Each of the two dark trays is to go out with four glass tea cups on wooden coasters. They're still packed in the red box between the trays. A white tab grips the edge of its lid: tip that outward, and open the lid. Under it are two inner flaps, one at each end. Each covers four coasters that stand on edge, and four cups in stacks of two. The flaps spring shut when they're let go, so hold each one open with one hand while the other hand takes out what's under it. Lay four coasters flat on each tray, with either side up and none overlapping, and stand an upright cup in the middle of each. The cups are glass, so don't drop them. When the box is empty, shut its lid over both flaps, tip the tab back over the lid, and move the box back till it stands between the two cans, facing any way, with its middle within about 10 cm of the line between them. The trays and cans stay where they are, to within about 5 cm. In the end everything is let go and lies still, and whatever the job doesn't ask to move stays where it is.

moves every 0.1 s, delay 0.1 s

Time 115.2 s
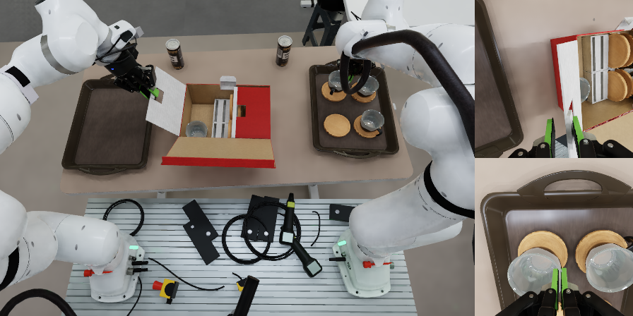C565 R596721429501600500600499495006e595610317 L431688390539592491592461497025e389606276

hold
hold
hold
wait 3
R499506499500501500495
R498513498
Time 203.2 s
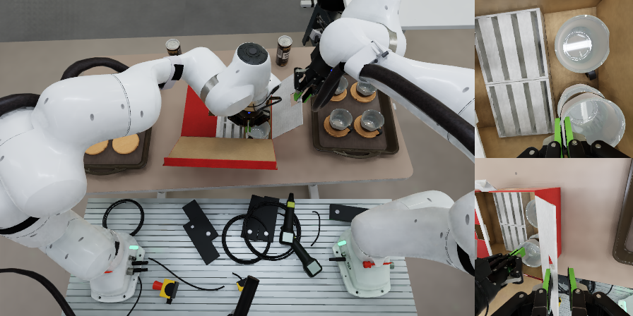C565 R541687385465593491594535496025e600607277 L503712375499600501600501496006e411611303

L469449501
L464468501
L467480501
L469494499
L466498500
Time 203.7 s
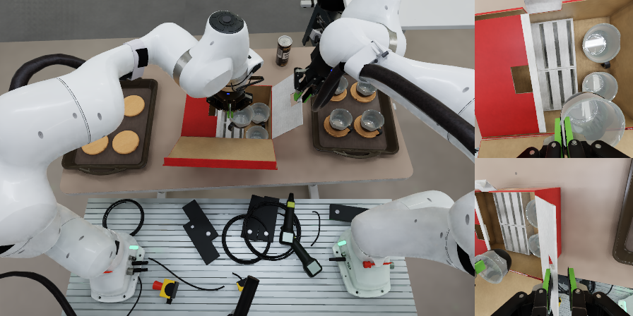C565 R541687385465593491594535496025e600607277 L488693375499600501600501496006e402607292

L464500500
L465500501
L466500501
L466500501
L466500501
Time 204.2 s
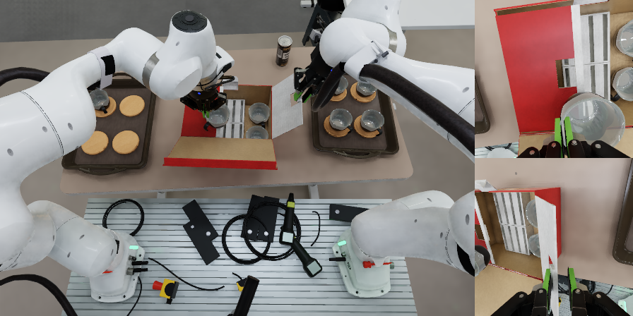C565 R541687385465593491594535496025e600607277 L470693375499600500600502496006e395606282

L465500501500499499494
L466500501
L466500501
L466500501
L465500501
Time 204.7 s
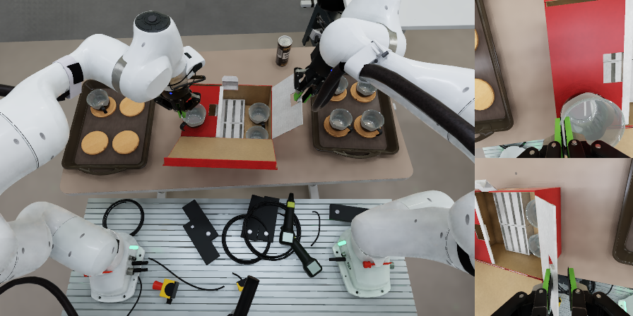C565 R541687385465593491594535496025e600607277 L452694376499600500600501497006e389607274

L465500501
L465500501
L465501501
L464503501
L465505501
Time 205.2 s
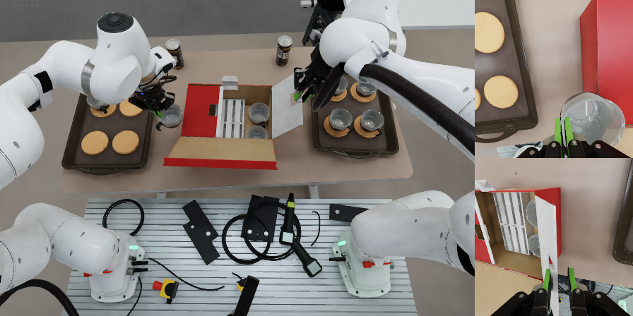C565 R541687385465593491594535496025e600607277 L434694376499600500600501497006e385608267

L465506501
L467507501
L467508501501499499494
L467510501
L466510501
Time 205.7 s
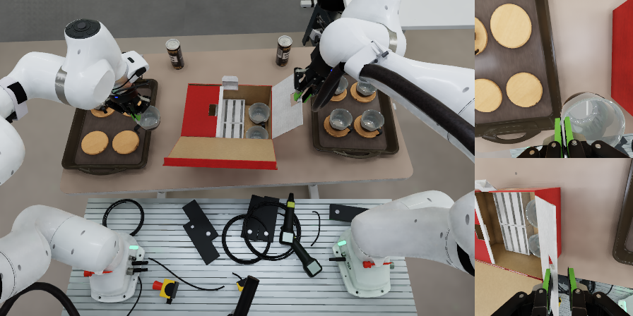C565 R541687385465593491594535496025e600607277 L416698376500600500600500498006e382609262

L466510501
L467509501
L467510501
L467510501
L466510501
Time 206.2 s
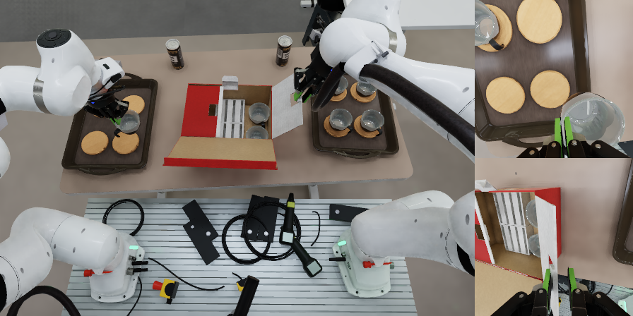C565 R541687385465593491594535496025e600607277 L398704376500600500600500499006e381611259

L466510501
L467510501
L467510501
L467510502
L466510503
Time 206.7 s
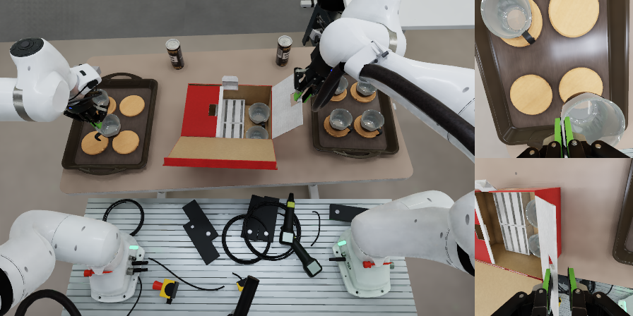C565 R541687385465593491594535496025e600607277 L381709376500600500600500499006e380611258

L467511503
L468511502
L481507501
L486509501
L487511502
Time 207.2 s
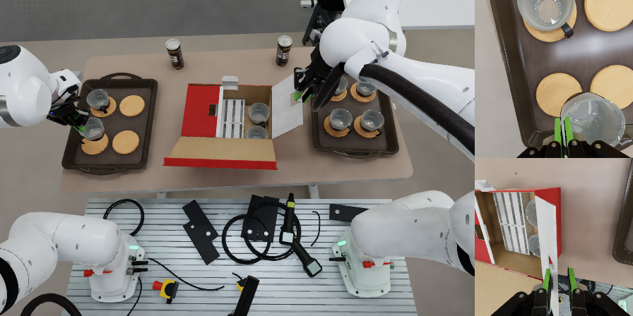C565 R541687385465593491594535496025e600607277 L367714376500600500600500499006e380610261

L483514502
L488509502
L493506501
L494507501
L493508501
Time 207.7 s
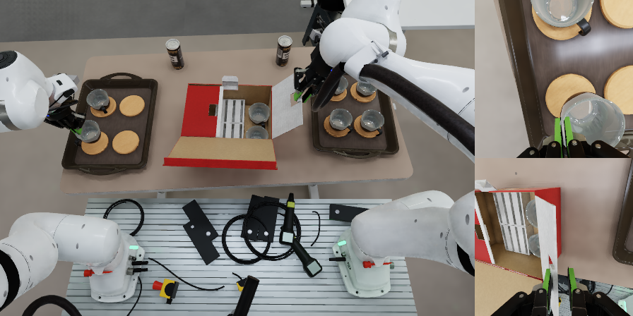C565 R541687385465593491594535496025e600607277 L361719376500600500600500498006e380609264

L495507501
L495505501
L495506500
L495506501
L497504501
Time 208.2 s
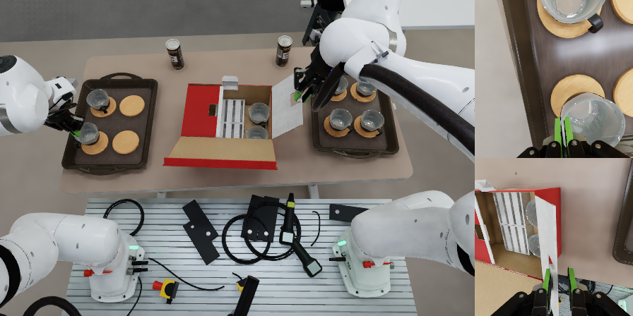C565 R541687385465593491594535496025e600607277 L359722376500600500600500498006e380608267

L498501501
hold
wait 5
L500507501499499500494
L500514501
L501516502
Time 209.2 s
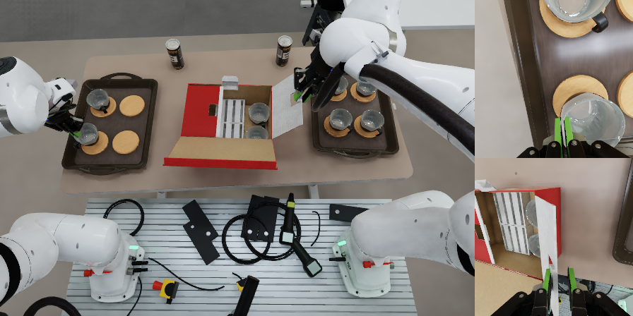C565 R541687385465593491594535496025e600607277 L358724377500600500600500499006e380608268

L502511502
L502504501
L501503500
L501503500500500500518
L501504500500500500518
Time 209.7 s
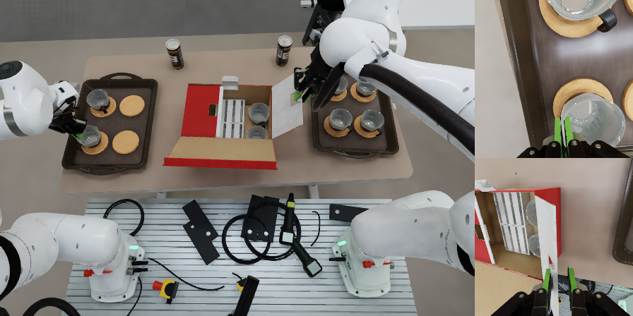C565 R541687385465593491594535496025e600607277 L358727377500600500600500499006e380608270

L502485500500500500517
L502464501500500500508
L518452501
L534459501
L548470504
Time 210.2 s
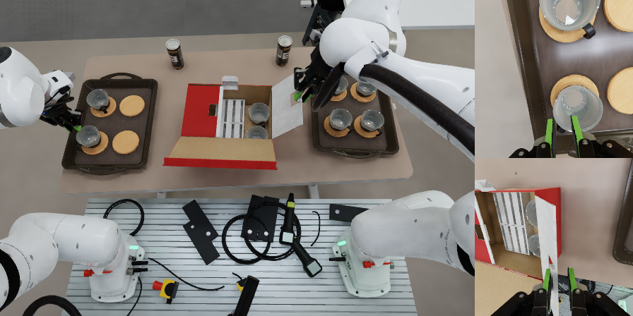C565 R541687385465593491594535496025e600607277 L362714378500600501600500499024e380609264

L547470506
L539474504
L534480502
L532487502
L533489503500501500500
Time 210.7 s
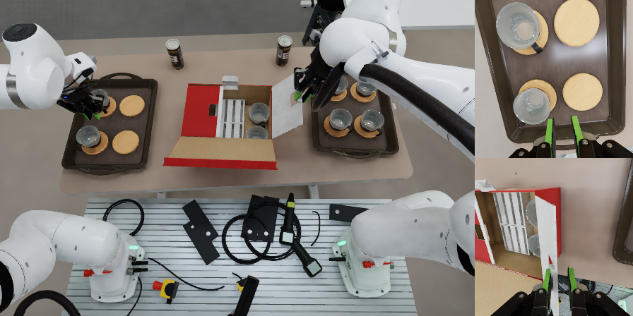C565 R541687385465593491594535496025e600607277 L383702381499600500600501499024e381610261

L534492503
L535496503
L535499504
L536500505
L535501505
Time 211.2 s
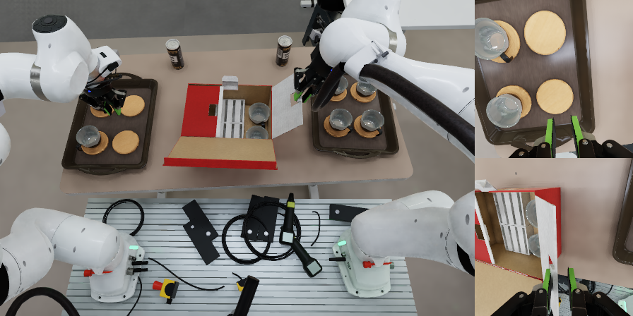C565 R541687385465593491594535496025e600607277 L400699383499600501600501498024e383609264

L536501504
L535501504
L535501505
L535501505
L536501505499501499500
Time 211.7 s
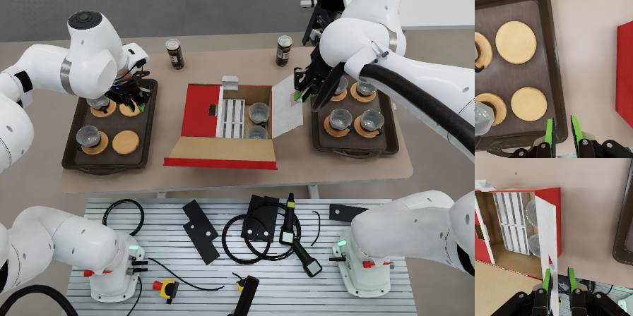C565 R541687385465593491594535496025e600607277 L418700386499600501600501498024e385607271

L536501504
L535501504
L536501504
L536501504
L536501505
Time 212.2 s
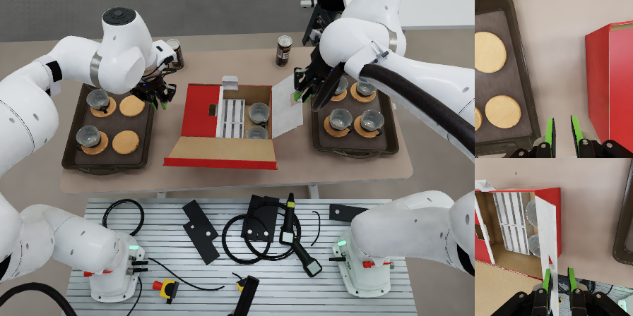C565 R541687385465593491594535496025e600607277 L436700388500600500600500497024e390606279

L535501505
L536501504
L535501504
L536502504
L536501504
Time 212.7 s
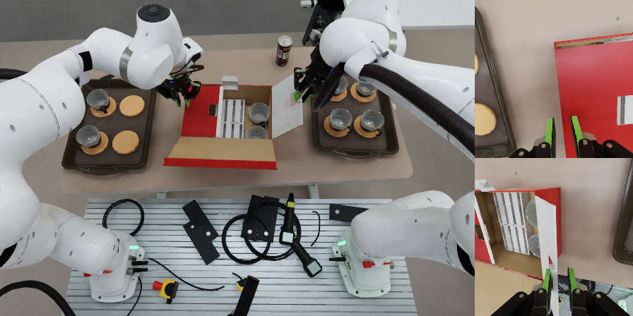C565 R541687385465593491594535496025e600607277 L453701391500600500600500497024e395606288

L536502504
L535501504
L534501504
L534501504
L535501504
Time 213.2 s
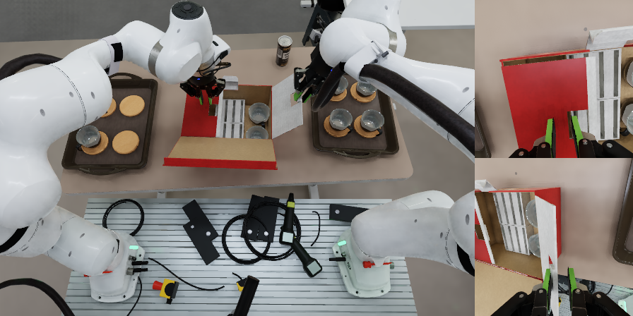C565 R541687385465593491594535496025e600607277 L471702393501600500600499497024e402608298

L535501504
L535501504
L534501504
L534501504
L535501504
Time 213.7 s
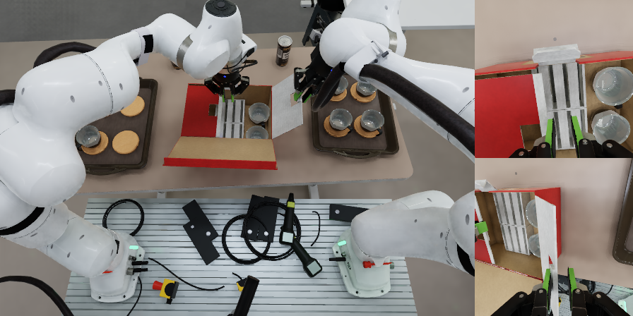C565 R541687385465593491594535496025e600607277 L489703396501600500600499497024e409612308

L535502504
L533505504
L520504503
L509511501
L503515500
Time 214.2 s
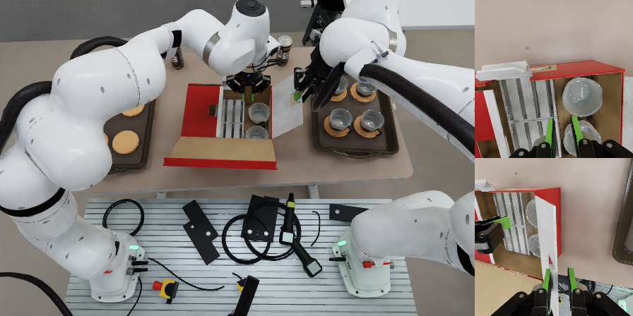C565 R541687385465593491594535496025e600607277 L503705398500600500600500497024e417617316

L506520500
L506514500
L502509500
L500507499
L500509499
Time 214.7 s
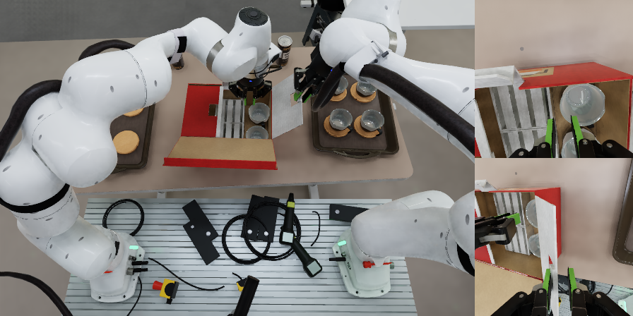C565 R541687385465593491594535496025e600607277 L505712399500600500600500497024e418619318

L501509500
L501507500
L501508500
L501508499
L501506499
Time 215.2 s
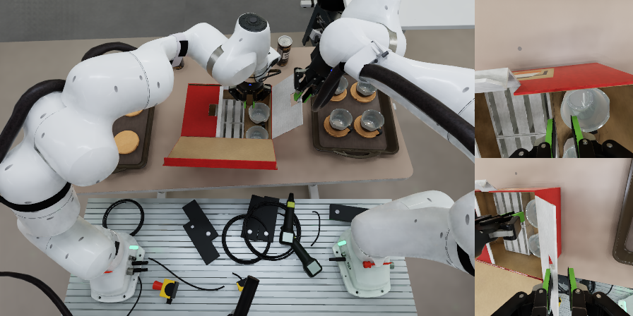C565 R541687385465593491594535496025e600607277 L505716398500600500600500497024e419619319

L500502499
hold
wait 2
L501509499500501501500
L502519499
L503524499
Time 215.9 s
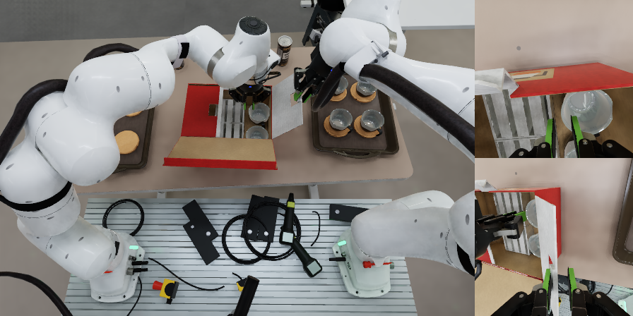C565 R541687385465593491594535496025e600607277 L505719398499600500600501496024e419620319

L502522501
L500510501501500500476
L500504500501500500476
L500500500500500500479
L500500500500500500488
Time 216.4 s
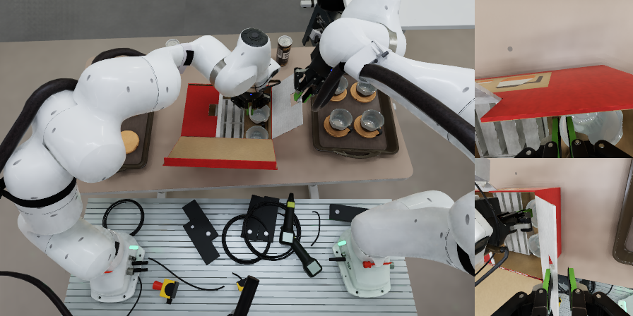C565 R541687385465593491594535496025e600607277 L505726398499600500600501496009e420621321

L500481500500500500494
L500463499500500500494
L497445499499500500494
L495444498
L486449500
